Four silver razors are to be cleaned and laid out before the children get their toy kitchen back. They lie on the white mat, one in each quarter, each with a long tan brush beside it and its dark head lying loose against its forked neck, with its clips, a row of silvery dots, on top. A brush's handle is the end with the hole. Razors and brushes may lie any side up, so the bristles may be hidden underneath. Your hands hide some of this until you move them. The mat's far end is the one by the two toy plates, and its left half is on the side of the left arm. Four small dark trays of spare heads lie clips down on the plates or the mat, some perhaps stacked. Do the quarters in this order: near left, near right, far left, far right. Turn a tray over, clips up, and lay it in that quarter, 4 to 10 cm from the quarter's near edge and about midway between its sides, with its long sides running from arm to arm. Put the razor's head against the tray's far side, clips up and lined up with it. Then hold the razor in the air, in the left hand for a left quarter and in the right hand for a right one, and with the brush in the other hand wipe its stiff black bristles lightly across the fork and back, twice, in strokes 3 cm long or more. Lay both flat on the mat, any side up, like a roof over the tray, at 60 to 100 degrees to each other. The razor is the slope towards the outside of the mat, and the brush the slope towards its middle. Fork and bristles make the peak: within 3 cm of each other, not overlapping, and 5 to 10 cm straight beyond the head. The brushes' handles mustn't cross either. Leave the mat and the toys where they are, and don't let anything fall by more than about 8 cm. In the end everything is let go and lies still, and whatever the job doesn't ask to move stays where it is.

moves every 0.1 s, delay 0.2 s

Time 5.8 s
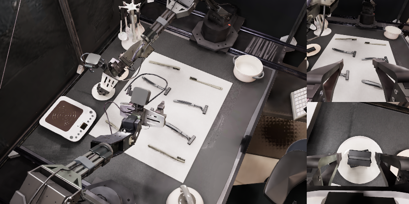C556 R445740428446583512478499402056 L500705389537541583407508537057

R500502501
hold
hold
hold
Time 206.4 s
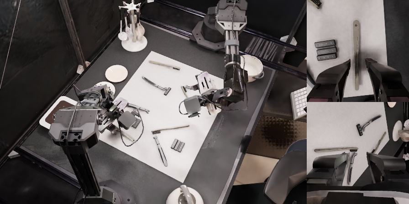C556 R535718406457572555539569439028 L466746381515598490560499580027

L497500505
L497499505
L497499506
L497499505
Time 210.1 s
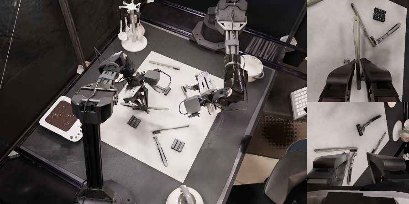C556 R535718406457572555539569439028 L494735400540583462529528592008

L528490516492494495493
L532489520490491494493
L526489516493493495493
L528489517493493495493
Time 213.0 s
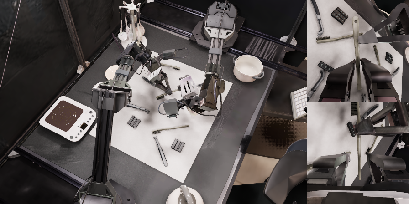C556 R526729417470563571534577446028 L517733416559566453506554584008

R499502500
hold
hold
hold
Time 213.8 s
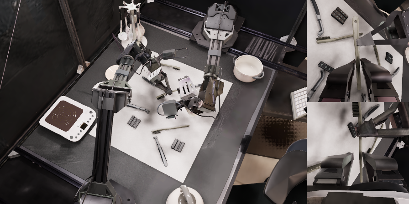C556 R525730418470562572533578447003 L517733416558567453506554584008

R501502500
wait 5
L501500500500500499516
L501500500500500499516
L501500499500500500512
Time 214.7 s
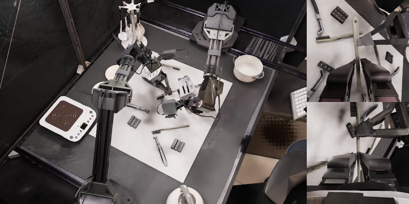C556 R525730418470563572533578446003 L517733416558566453506554584011

R501498502 L497503499
R501498501 L498503499
R500498501 L498502499
R501498500 L498502499
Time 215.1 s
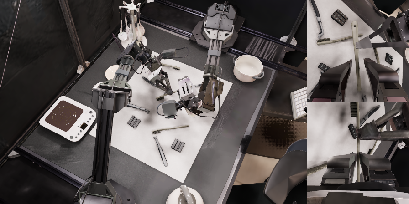C556 R525731417470563572533577446003 L517733416559566454506554584022

R504496493495499499498 L492495504501498501500
R506491485489497499498 L486488510503495502500
R510491482484498498498 L477491510508497504500
R513490482480500499498 L471498507511499506500
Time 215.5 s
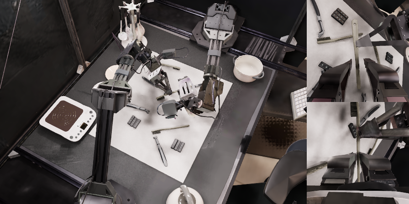C556 R525731416470566569534575444003 L516731417559568456505552585022

R514491485478503499498 L468506500515504506500
R514490487478504499498 L468510495516508506500
R512489488478504499498 L468511492517510506500
R513489487478503500498 L468512491517511507500
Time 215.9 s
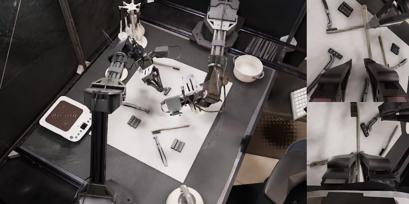C556 R529729411472580552533559426003 L505731418553578467505536593022

R513488488478504500498 L468513489516510506500
R515488488478504500498 L469512489516510506500
R514486495481505500498 L469512489515510506505
R512484502484506500498 L470512488515510506505
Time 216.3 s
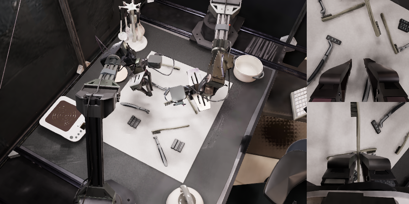C556 R534726407474591532528539412003 L495734415544587479518514597022

R507492501491504500498 L473513486513510505500
R502500496496501500498 L475513486511509504500
R502504496 L481513487506508503500
R501502497 L486514487503506502500
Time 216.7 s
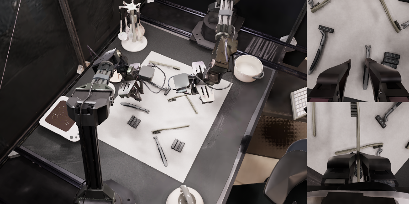C556 R536723408475594522522527406003 L486735412537593492531496595026

R501502497 L492518489499504501500
R501502498 L495520491497502501500
R501502498 L497520492496501501500
R501502498 L497521492495500501500
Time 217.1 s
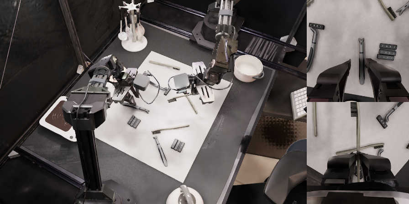C556 R536723407475594521523527406003 L482738409535593493537493593026

R501502498 L498523493494500501500
R501503498 L498522495494500501500
R501502499 L498522497494500500500
L498520499495500500500
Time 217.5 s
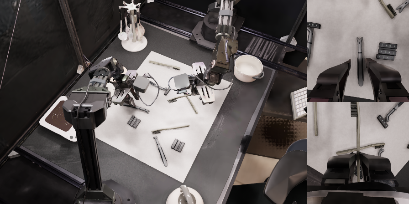C556 R536724407475594521523527407003 L482741408534594491538495592026

L498516500496500500500
L500512500497500500500
L499511500
L499511499
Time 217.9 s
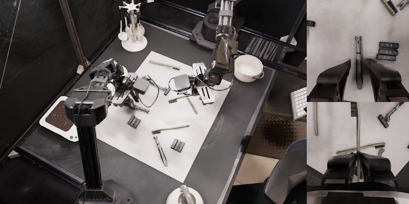C556 R537724407475594521523527407003 L482743408534593489538497592026

L499510499
L499509500
L499507499
L499505499
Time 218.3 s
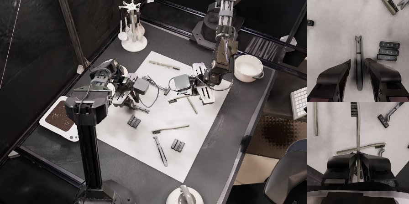C556 R537724407475594521523527407003 L482745408534593488538498592026

L500502500
hold
hold
hold
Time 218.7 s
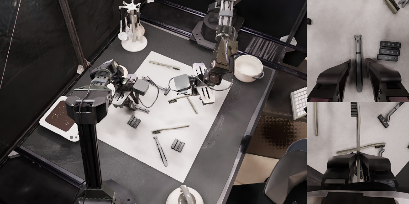C556 R537724407475594521523527407003 L482746408534593487538499592026

L500501500500500500473
L500501500500500500473
L500501500500499500486
L500500500500499500492
L500500499500500500492
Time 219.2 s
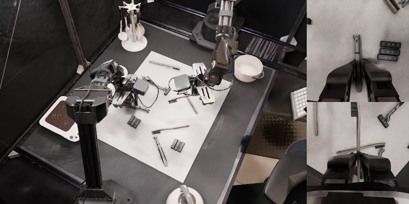C556 R537724407475594521523527407003 L482746408534593487538499592008

L500500500500500500492
R492499493492500502498 L500492501502500500492
R484499487485499503498 L500485502504500500492
R480500490484500504498 L504478503509496499492
R476500496486502504498 L507474503513493499492
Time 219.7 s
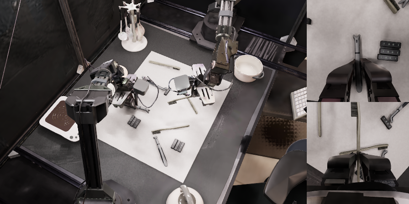C556 R536725404473595513524520405003 L482745409534593488538498592008

R482505497492503503498 L512480495514488498493
R488507494497503501498 L516486486514484497493
R494506497 L521490479513483497493
R494504499 L522491475512483497493
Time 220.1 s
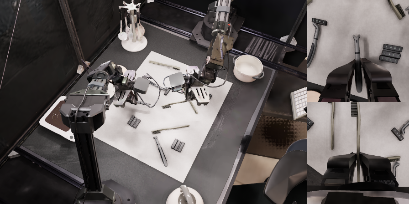C556 R530726400470595502522509403003 L484739408536593508524482595008

R496501501 L521493473512483497493
R496499501 L520494472512484497493
R496500502 L519495471512485497493
R496500502 L518496471512486497493
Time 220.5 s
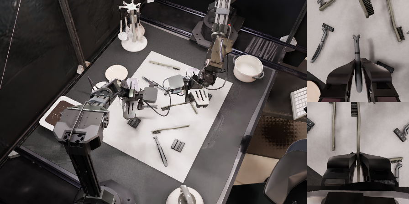C556 R530727400470595502522509403003 L490736401536588530502467594008

R496500501 L518496471511488497493
R498500501 L518497470511489497493
L518497470511491498493
L517498471511492498493
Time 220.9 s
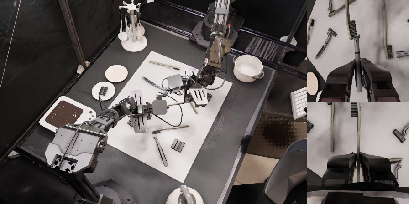C556 R529727400470595503521509403003 L497733392533581549485454587008

L516499469511494498493
L515500470510495498493
L510502478506497499493
L505505481503498499493
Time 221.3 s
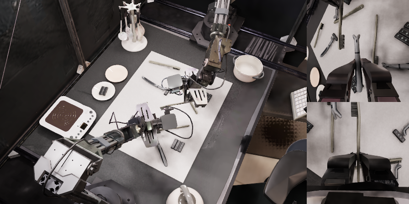C556 R529727400470595503521509403003 L503731382531572562475443578008

L501509482
L503509481
L504508483
L502507491497495496493
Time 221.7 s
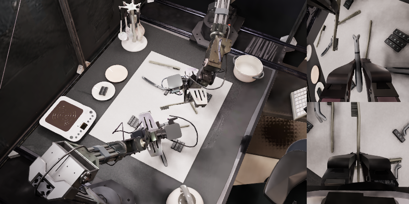C556 R529727400470595503521509403003 L505732377531569565472441576008

L502506497495490491493
L501507498489478480493
L500506498485468471493
L501505498483464466493
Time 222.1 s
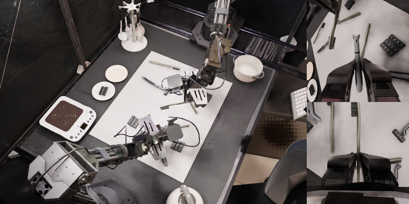C556 R529727400470595503521509403003 L506732375531569565452452573008

L500505498482463465493
L501504498483463465493
L501505497483463466493
L501505497483463466493
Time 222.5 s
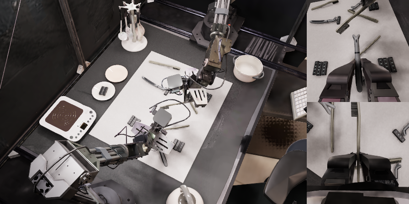C556 R529727400470595503521509403003 L506733375531569565409501542008

L501504498483463465493
L500502502490477479493
L499502504496491493493
L499500507
